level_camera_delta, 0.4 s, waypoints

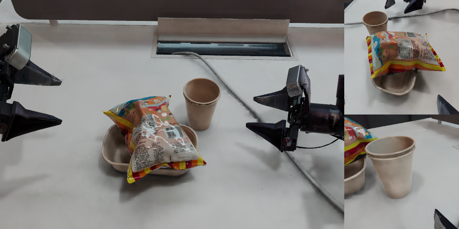R 172 527 494, -93 18 32, 34 10 94, 87. L -192 402 403, 85 50 19, 22 -1 -97, 87. Camera 599, 0 73 68, 100 0 0

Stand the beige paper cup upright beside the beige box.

R502499506511493507501 L502498499500500497501
